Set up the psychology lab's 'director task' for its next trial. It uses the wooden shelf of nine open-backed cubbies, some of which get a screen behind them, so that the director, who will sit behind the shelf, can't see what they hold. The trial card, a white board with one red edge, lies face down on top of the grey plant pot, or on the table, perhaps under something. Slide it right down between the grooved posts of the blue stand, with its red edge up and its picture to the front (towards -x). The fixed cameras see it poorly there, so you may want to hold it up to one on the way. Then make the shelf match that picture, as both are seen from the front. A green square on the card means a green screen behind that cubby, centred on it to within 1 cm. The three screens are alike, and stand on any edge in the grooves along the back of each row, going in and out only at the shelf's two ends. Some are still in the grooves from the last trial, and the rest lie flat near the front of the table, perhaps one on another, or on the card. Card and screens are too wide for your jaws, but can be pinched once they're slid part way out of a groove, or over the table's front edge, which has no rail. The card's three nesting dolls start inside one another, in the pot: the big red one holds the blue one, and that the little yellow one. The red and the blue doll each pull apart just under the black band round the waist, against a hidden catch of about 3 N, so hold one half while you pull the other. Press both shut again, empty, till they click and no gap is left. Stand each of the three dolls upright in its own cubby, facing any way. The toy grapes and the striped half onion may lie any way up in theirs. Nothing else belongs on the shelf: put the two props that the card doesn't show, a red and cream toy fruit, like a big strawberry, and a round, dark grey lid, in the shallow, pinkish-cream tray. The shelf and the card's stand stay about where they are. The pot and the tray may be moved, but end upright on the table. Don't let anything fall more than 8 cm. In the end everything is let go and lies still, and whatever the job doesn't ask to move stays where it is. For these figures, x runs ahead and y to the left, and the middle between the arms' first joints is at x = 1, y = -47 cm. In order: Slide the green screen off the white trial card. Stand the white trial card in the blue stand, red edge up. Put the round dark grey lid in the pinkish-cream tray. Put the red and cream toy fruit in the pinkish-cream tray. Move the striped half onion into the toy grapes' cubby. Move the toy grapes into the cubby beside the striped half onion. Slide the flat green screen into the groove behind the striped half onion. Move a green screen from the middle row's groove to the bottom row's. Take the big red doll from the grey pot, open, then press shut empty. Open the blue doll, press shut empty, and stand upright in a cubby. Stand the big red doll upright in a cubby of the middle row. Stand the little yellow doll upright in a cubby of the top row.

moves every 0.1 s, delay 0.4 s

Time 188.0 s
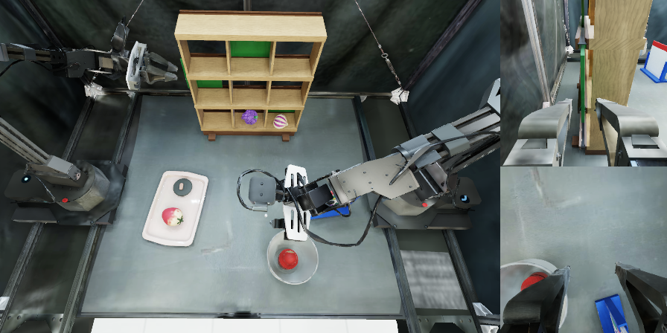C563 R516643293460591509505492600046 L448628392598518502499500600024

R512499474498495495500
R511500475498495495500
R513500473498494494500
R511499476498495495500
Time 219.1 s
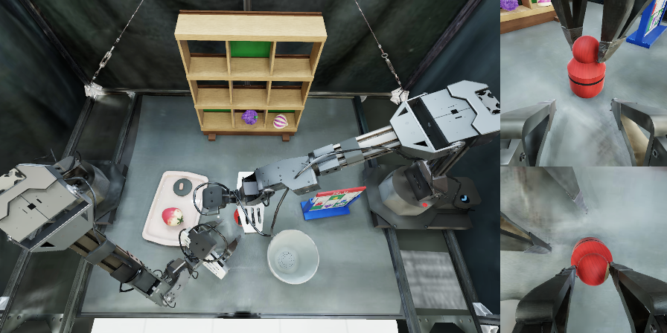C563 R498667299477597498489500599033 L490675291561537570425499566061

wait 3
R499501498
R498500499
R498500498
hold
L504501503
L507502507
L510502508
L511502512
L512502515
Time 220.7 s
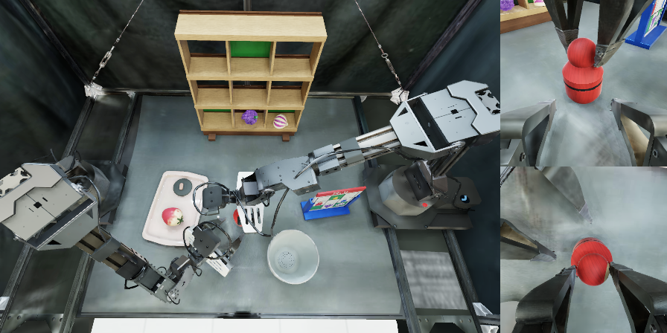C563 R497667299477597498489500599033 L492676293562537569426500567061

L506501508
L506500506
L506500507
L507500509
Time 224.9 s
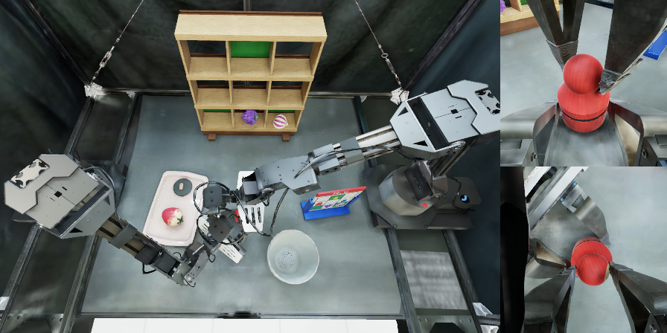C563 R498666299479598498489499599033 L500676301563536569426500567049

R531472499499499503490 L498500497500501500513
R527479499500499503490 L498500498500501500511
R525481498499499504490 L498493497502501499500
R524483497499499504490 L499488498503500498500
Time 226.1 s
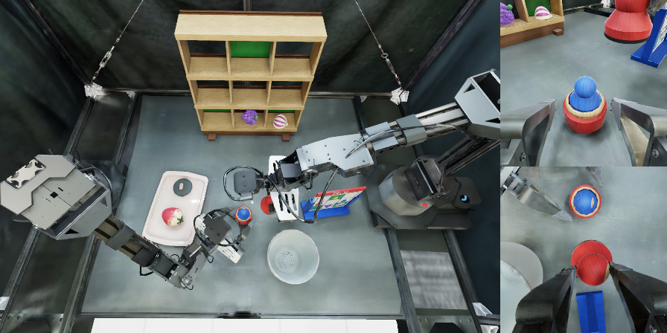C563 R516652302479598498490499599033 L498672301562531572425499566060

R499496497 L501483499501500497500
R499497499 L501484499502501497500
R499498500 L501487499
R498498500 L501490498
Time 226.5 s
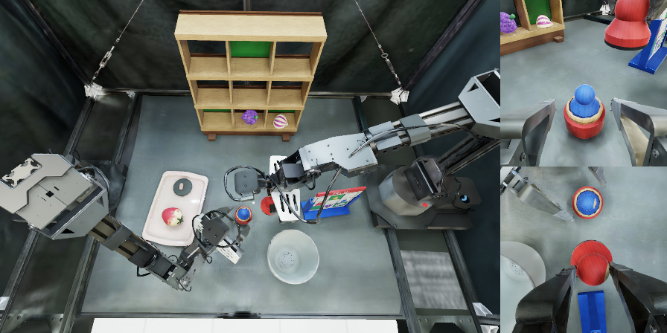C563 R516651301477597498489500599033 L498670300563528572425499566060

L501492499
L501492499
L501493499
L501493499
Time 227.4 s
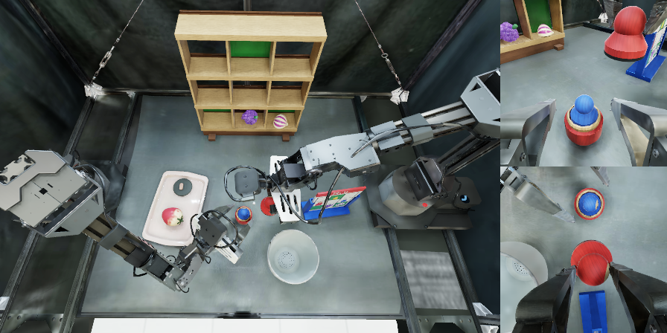C563 R516650301476597497489500599033 L498666300564526572425500566060

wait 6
L502500501
L503501502
L504501503
L505502504
L504502504500499500460
L503502504500499500460
L503503503500499500460
L503502502500499500473
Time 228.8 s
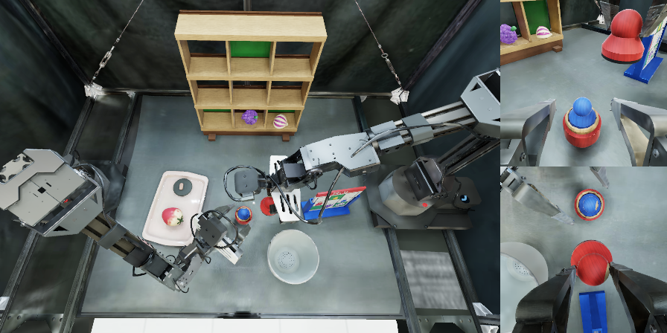C563 R516649301476597497489500599033 L499665300565525572426500567060

L503502502500499500480
L502502502500499500480
L502503502500499500480
L501502502
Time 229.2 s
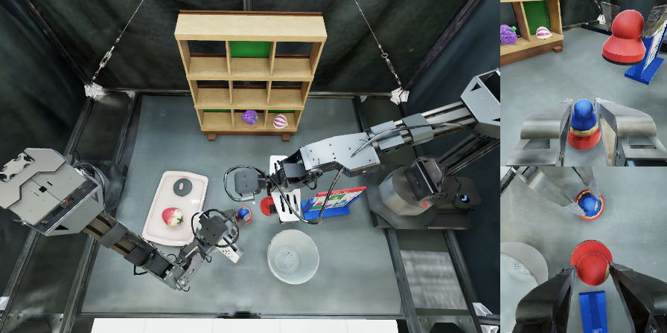C563 R516649301476597497489500599033 L499665301565525572426500567022

L500501502
hold
hold
L500502501
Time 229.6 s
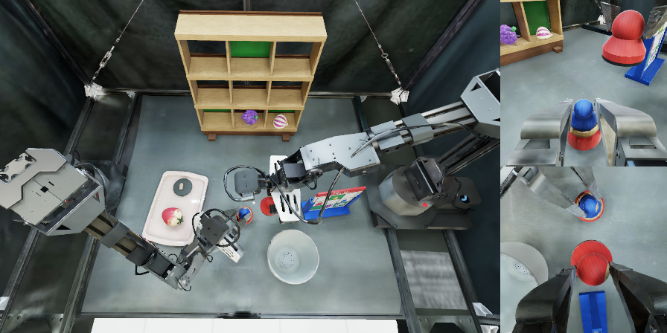C563 R516649301476597497489500599033 L500665301564525572425500567022

L500502501
L499502501
L499502501
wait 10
L500492501
L500484501
L500475500
L500468499
L497465496
L495465492
R491504499 L485474481
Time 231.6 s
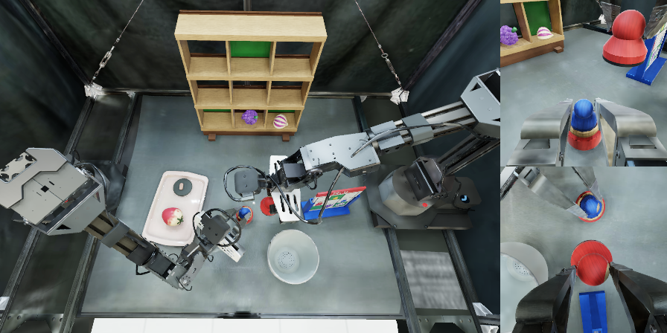C563 R516649301476597497489500599033 L500664301563526573425498566022

R481508500 L476482470499502498490
R478508500 L475488467500503498490
R475509500 L474489466500503498490
R472510501 L473489468
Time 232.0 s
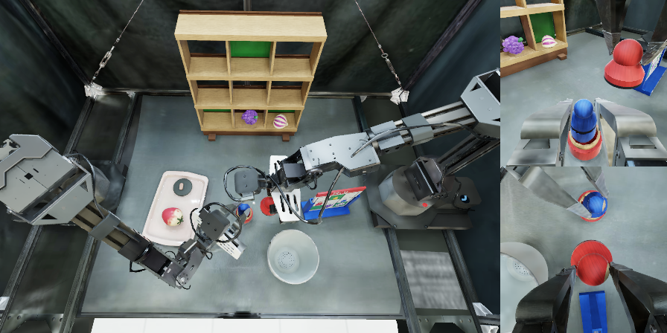C563 R515650301476597497489500599033 L499657302562526574424499565022

R472508502 L475489471
R477510503 L477489473499502497490
R482512503 L481490476499501497490
R484512503 L484490480499501497490
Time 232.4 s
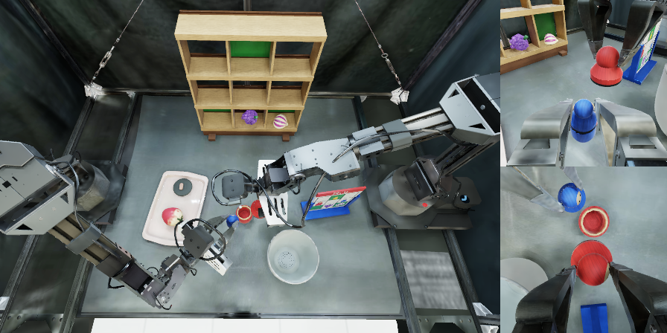C563 R508653300477597497489500599033 L491656292563526573424498566022

R487510502 L487489482499501497490
R491504502 L493490486499502497490
R494504502 L497490489499502497490
R496505503 L500490492498502497490
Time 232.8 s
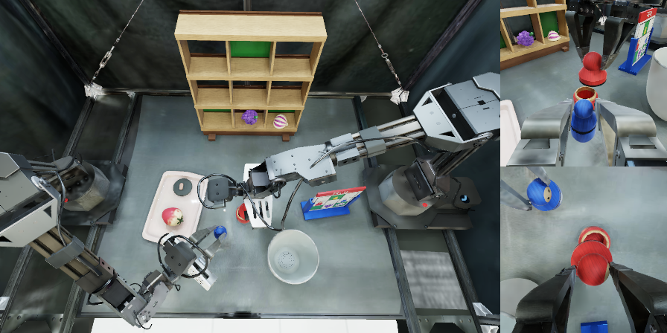C563 R501657299477597497489500599033 L483656285563526573425497566022

R498507503 L501491493499501497490
R499507504 L501491493
R501509504 L500491494499501498490
R502511504 L500492495
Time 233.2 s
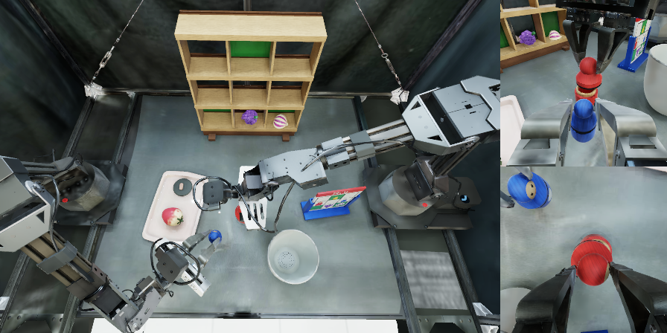C563 R499660299477597497489500599033 L481655282563526573425497566022

R502509503 L500493495
R503506504 L501495497
R503503503 L501497499
R503502503
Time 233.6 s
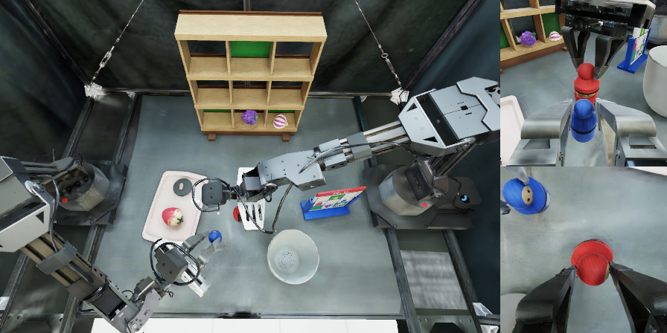C563 R497662299476597497489500599033 L481655282563525573425498566022

R502502504
R503502504
R502503503
R501501502
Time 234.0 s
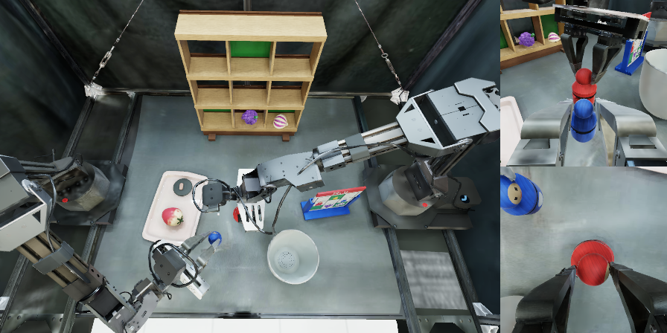C563 R497663299476597497489500599033 L481653281564525573425499566022

hold
hold
hold
hold
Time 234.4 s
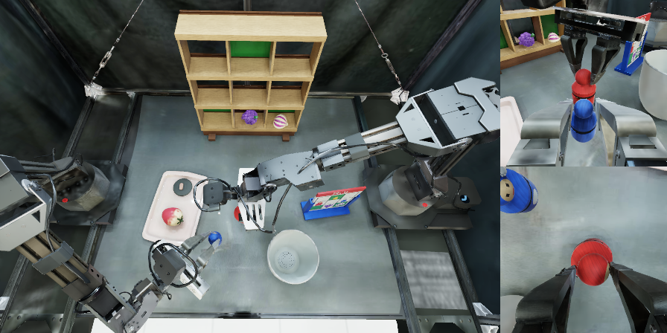C563 R498664300476597497489500599033 L481653281564525573425500566022

R500498502
R500499505
R500499504
R501499503
R500499500
R500497499
R499497499
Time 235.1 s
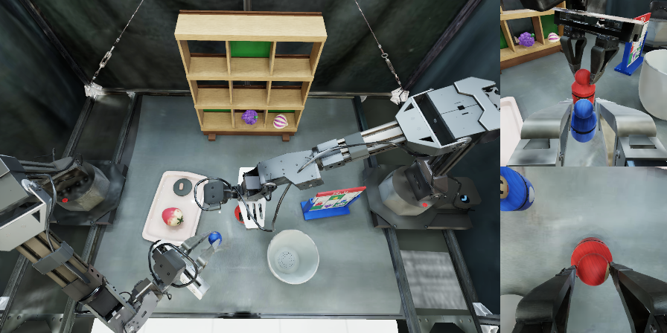C563 R498664301477597497489500599033 L481653281564525573425500566022

R499497500
R499497500
R499497500
R499497500
R499497499
R500498500
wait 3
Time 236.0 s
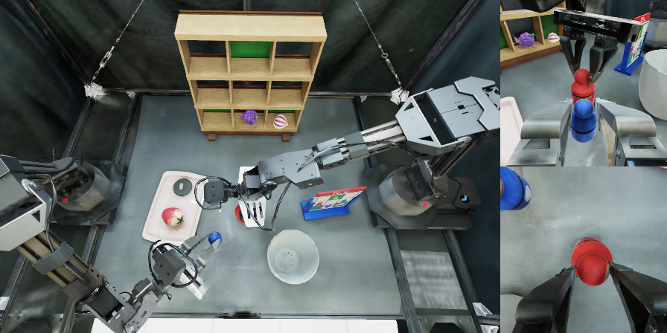C563 R498664301477597497489500599033 L481653281564525573425500566022

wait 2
R500500499
R501503499500500499490
R502505499
R502508499500500498490
R502510499
R503512499500500497490
R504516499501500496490
R503514500501500496490
R503514499500500496490
R504515499500500496490
R502512499
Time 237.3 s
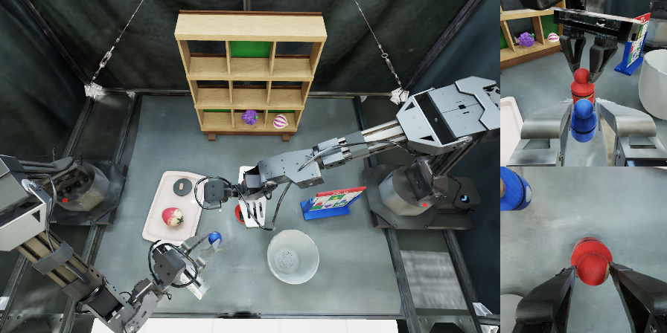C563 R499664301477597497489500599033 L481653281564525572425500566022

R502511499
R502510499
R502510499
R501509499
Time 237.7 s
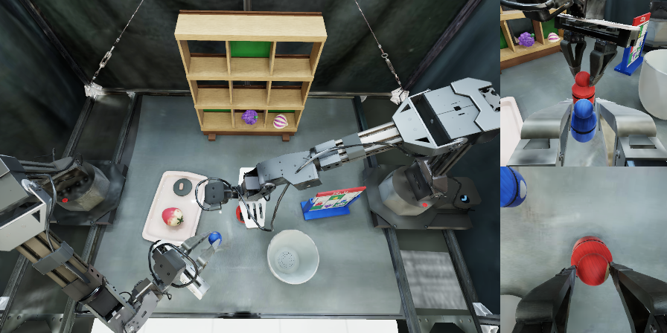C563 R499666301479598498489500599033 L481653281564525572425500566022

R502510499
R503509499
R503509499
R503509500
R503509499
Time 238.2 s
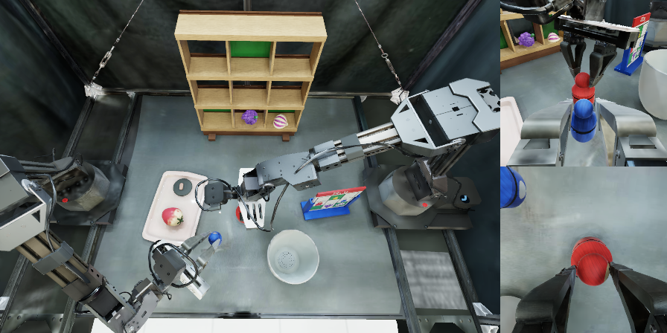C563 R499667301479598498489500599033 L481653281564525572425500566022

R503509499
R503509499
R503509500
R503509499
R502504499500500499490
R501499499500500500490
R500494499500500501490
R499490499500500502490
R499491499
R498491499
R499492499
R499492499
R499493499
R499496500
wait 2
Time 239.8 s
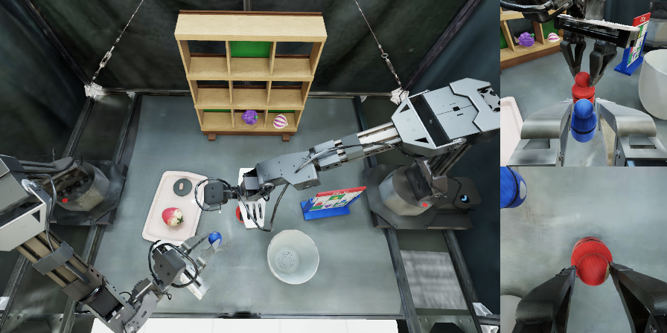C563 R499666301479598498489500599033 L481653281564525572425500566022

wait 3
R497490506500503500490
R494481514500506500490
R488483525500510501490
R483488537500514501490
R483494539500515501490
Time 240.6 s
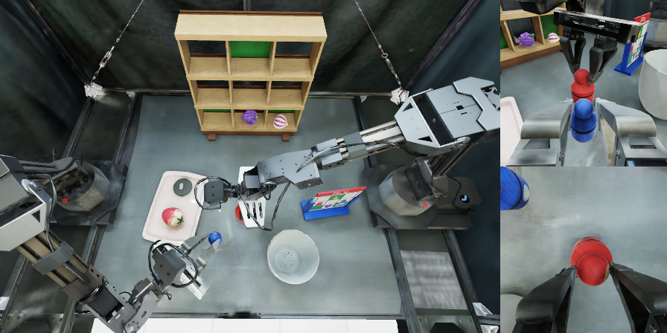C563 R499664301478598498489500599033 L481653281564525572425500566022

R484500541501515500490
R484503541501516499490
R486504538500515499490
R486504540500515499490
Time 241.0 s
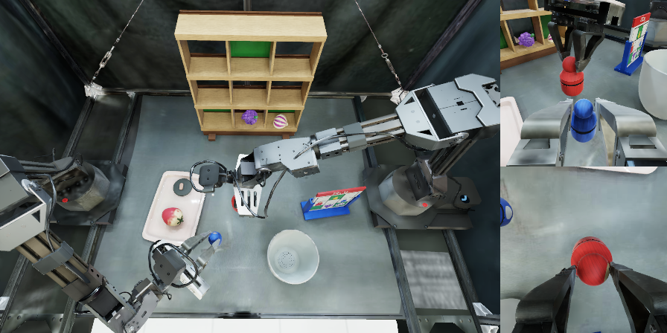C563 R495658309477597500501500600033 L481653281564525572425500566022

R486505542500515499490
R487505539500514500490
R488504540500515500490
R488504541500516500490
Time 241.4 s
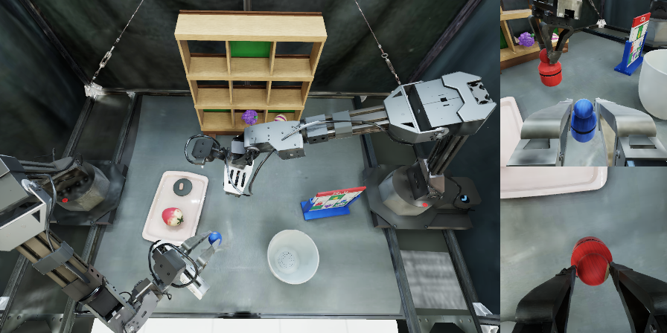C563 R491657321477597505520500598033 L481653281564525572425500566022

R489504540501515500490
R491507537501513500490
R492510533501511500490
R493512528500510500490
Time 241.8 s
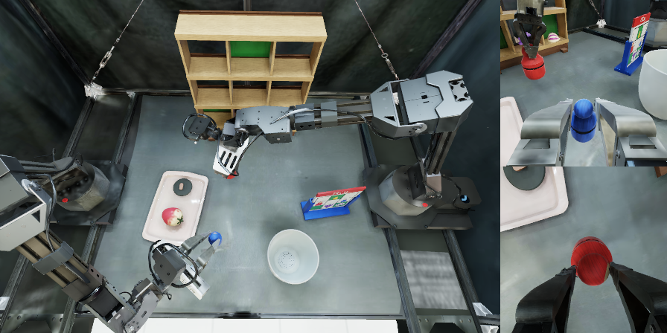C563 R486657334478597509537500593033 L481653281564525572425500566022

R495510522500507500490
R497513514500504500490
R498515508
R498516504
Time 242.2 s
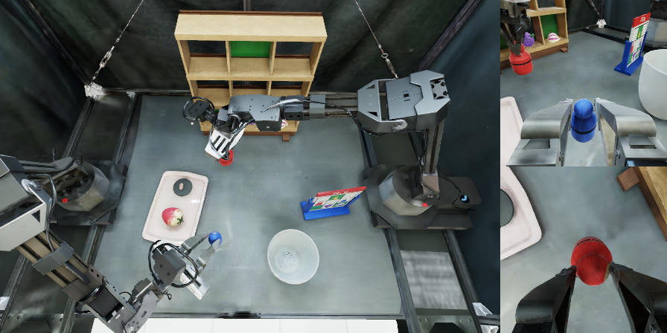C563 R483658345479597513551500586033 L481653281564525572425500566022

R500517504
R502517504
R502517503
R503518503
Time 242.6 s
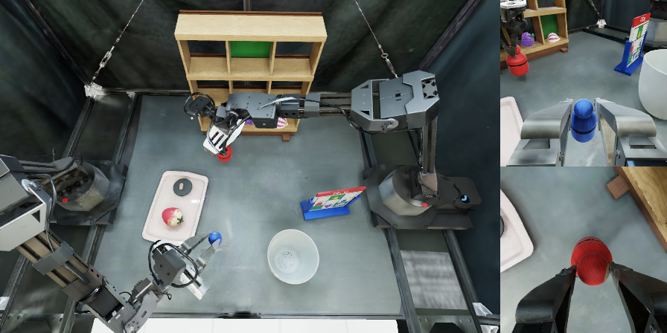C563 R482660349478597514555500584033 L481653281564525572425500566022

R503517504
R502514503
R502511503
R502510503500501498522
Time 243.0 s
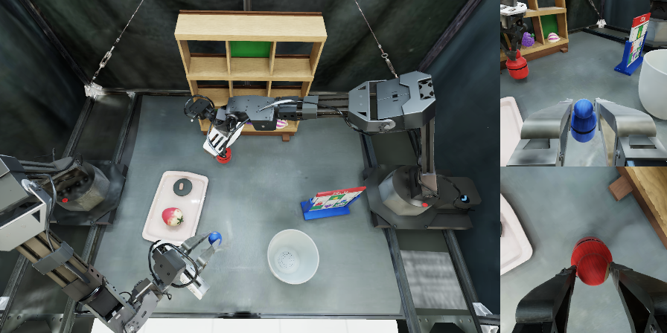C563 R481663349478596514555501584033 L481653281564525572425500566022

R503509504500501498522
R503508502500500498519
R502508503
R502506503
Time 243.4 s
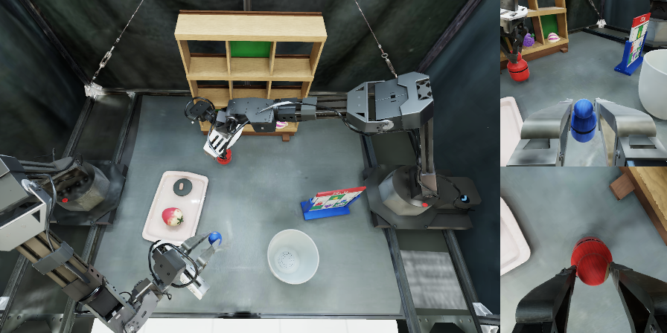C563 R481665349478596514555501584034 L481653281564525572425500566022

R501505502
R500502502
hold
hold
